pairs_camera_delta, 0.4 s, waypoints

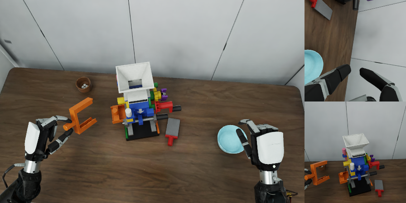R 283 81 802, -30 -45 84, -10 -86 -50, 14, tips 0 139 178, -6 170 175, -16 123 108, -30 128 112, -51 130 118. L -268 78 805, 88 -21 42, 3 -87 -49, 20, tips 45 142 167, 43 179 163, 39 129 100, 54 131 101, 76 130 103. Camera 1005, 0 -44 -90

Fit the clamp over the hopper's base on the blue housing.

R: position x=+0 y=+0 z=+0 rotation rx=+0.0 ry=+0.7 rz=-0.2 grip=+5 thumb thumb_x=+1 thumb_y=+1 thumb_z=-1 index index_x=+0 index_y=-1 index_z=-1 middle middle_x=+0 middle_y=+0 middle_z=+0 | L: position x=+1 y=-14 z=+2 rotation rx=-10.5 ry=+12.2 rz=-2.9 grip=-20 thumb thumb_x=+0 thumb_y=+0 thumb_z=+0 index index_x=+0 index_y=-1 index_z=+0
